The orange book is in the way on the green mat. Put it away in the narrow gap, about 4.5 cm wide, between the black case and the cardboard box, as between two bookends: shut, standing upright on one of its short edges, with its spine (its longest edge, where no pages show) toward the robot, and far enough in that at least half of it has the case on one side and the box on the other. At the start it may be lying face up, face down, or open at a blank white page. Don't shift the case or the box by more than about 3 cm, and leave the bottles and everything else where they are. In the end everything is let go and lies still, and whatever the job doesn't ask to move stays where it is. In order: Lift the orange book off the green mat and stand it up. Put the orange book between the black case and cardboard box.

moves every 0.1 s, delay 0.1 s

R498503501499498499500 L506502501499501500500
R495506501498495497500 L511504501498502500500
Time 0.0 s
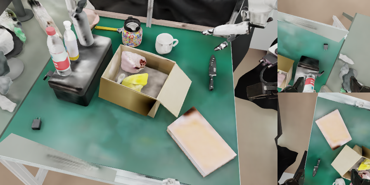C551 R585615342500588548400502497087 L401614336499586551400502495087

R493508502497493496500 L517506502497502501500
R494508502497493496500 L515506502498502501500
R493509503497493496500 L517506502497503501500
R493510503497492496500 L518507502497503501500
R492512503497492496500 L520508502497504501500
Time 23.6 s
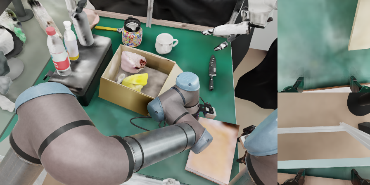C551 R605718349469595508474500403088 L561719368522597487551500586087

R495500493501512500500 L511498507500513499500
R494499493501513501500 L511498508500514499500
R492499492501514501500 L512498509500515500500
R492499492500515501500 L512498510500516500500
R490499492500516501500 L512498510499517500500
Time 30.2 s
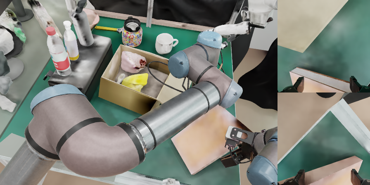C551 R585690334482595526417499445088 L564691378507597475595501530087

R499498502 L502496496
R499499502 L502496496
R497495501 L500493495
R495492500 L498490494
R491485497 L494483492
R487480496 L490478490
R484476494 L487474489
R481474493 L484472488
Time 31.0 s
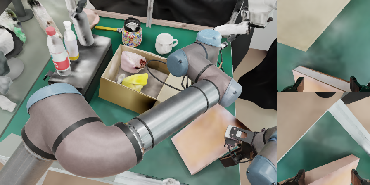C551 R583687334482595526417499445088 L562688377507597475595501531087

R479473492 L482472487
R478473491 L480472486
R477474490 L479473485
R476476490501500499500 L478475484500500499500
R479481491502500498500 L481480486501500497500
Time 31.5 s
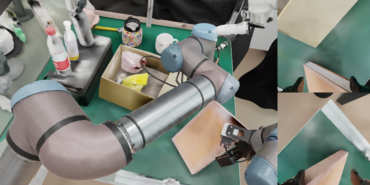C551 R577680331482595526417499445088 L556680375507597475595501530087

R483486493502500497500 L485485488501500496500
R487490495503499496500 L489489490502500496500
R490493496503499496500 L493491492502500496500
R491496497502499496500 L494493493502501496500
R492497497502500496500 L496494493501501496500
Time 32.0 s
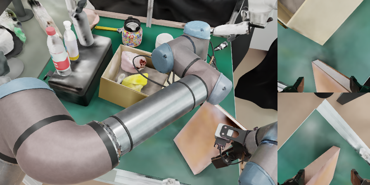C551 R572676329484595528417503445088 L551677372510597477595498531087

R493498498502500496500 L496495494501501496500
R494498498502500497500 L497495494501500496500
R495498499502500497500 L497495494501500497500
R495498499502499498500 L498495495501500497500
R496498499 L499496495
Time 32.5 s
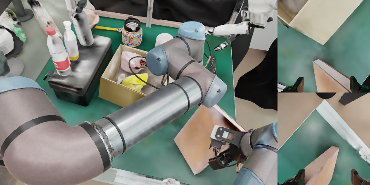C551 R571675328488595529417506445088 L549676371513597478595494531087

R496498499502499498500 L499496495
R496499499 L499496495501500497500
R496499499502500497500 L498496495501501497500
R496499499502500497500 L498496495501501497500
R496499499502500497500 L498496495501501497500
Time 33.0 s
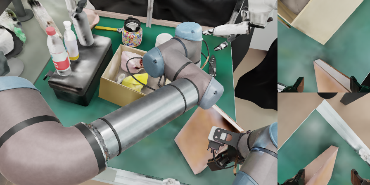C551 R570675327489595531417509445088 L549676371515597480595492531087

R496499499502500497500 L498496495501500497500
R496499499502500497500 L498497495501500497500
R496499499502500497500 L498497495501500497500
R496499500 L499497496
R497499500 L500497496
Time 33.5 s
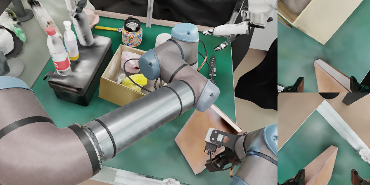C551 R569675327492594532417512445088 L548676370518597481595489530087

R498500501 L501497496
L501497496
L501497497
L501497497
L502497497
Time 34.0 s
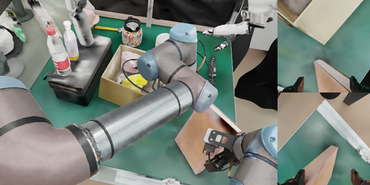C551 R568675327493594532417513446088 L547676370518597481594488530087

L502497496
L502497496
R498500500 L501497496500501498500
R497500499501499499500 L499497496
R492500496503499495500 L494497493502501494500
R487500494504499491500 L490497491503501491500
R484501493505499489500 L487498490505500489500
R483502492506499488500 L485499489505500487500
R482502492506500488500 L484500489506500487500
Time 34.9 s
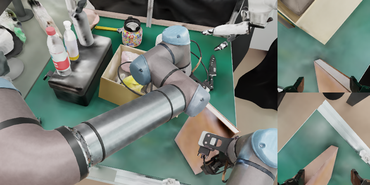C551 R566675326499594535418519446088 L545676369524596484594481530087

R483503492506500488500 L485500489505500487500
R484503493506500489500 L486500489505501488500
R485503493506500490500 L487500490505501490500
R487503494505500491500 L488501491504501491500
R488504494505500492500 L490501491504500492500
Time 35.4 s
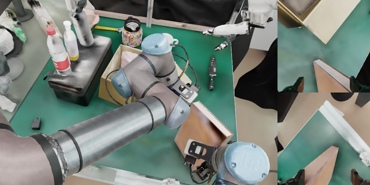C551 R561675323510591540421532447088 L540676367536593489591468528087

R489504495504499493500 L491501492503500492500
R491504496504499493500 L492501492503500493500
R492504496503499494500 L493501493503500493500
R492504497503500495500 L493501493502501494500
R493504497502500495500 L494501494502501495500
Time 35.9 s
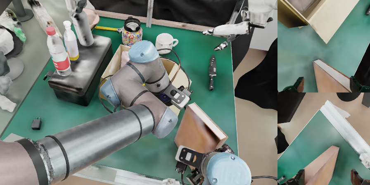C551 R558676322517588544424540448088 L537677365543590493588460527087

R493503497502500496500 L495501494502501495500
R494503497502500496500 L495501494502501496500
R494503498502500497500 L496501495501500496500
R495503498502500497500 L497501495501500497500
R496503498501500497500 L497501495501500497500
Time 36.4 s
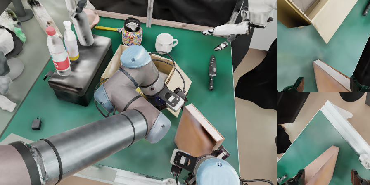C551 R556677321521586546426544450088 L535678365547588495586456526087

R496503498 L497501495
R496503498501499497500 L498501495501500497500
R496502498 L498501495
R496502498 L498501495501501497500
R496502498501499498500 L498501495
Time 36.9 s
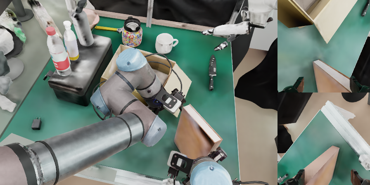C551 R555678321523585547427547450088 L534678364549587496585453526087

R496503498501500498500 L497501495501501497500
R496503499502500497500 L497501495
R496503499502500497500 L497501495
R497503499502500497500 L498501495501500497500
R497502499 L498501496
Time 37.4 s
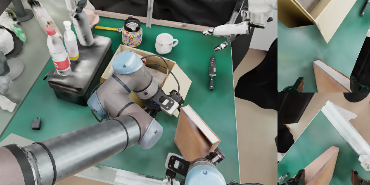C551 R554678320525584548429550451088 L534679364552586497583451525087

R498502499 L499500496
R498501499 L500500496
L500500496
L500499497
L501499497
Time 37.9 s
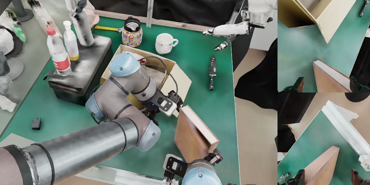C551 R554678320527583549429551451088 L533679363553585498582449524087

L501499497
L501499497
R501501498 L500499499
R502501496 L499499501
R504497491 L495495506
R507493486 L492491511
R507491488499500502500 L487489510
R506490490 L483489506
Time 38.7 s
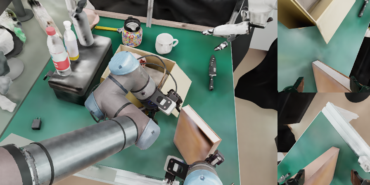C551 R555678318526583549429551451088 L532678364553585497582449524087

R505490494499500504500 L481488502
R504489497499501504500 L479487499
R504490498499501504500 L478488497
R503491499499501504500 L480489496
R503492500500501504500 L480490495
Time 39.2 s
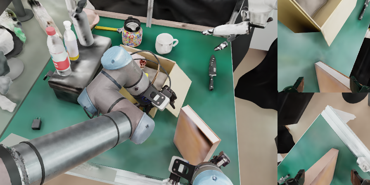C551 R556675316524585547427548451088 L527675366553585497582449524087

R503492501500501504500 L479490494
R503492502500501504500 L478491493
R503493502499501505500 L477491493
R502493502499501505500 L477491492
R502493503499501505500 L477491492
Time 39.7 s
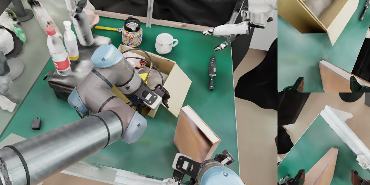C551 R557673317520586546425544451088 L521672364553585497582449524087

R502493503499501505500 L477491492
R502493502500501504500 L480492493
R502493502500501504500 L479492493
R502493502500501504500 L479492493
R502493503499501504500 L478491492
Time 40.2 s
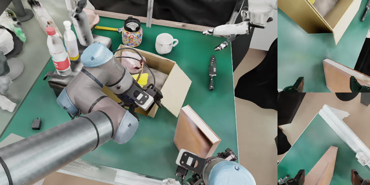C551 R558671317517587545422540452088 L514670362553585497582449524087

R503493503499501504500 L478491492
R503493503499501505500 L477491492
R503493503499501505500 L477491492
R502493502500501505500 L477491492
R502493502500500504500 L479492493
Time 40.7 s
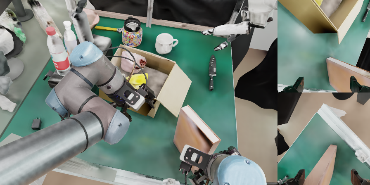C551 R558669318513589544420535452088 L508668360553585497582449524087

R502493502500500504500 L479492493
R502493502499500504500 L479492493
R502493503499501504500 L478492492
R502493503499501504500 L478492492
R502493503499501505500 L477491492
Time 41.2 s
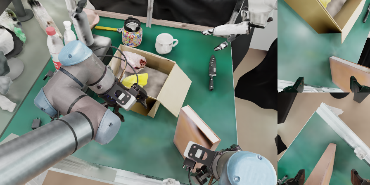C551 R559667319509590544418532452088 L502665358553585497582449524087

R503494503499501505500 L477491492
R503494503499501505500 L477491492
R502494502499501504500 L479492492
R502494502500501504500 L479492492
R502493502500501504500 L479492492
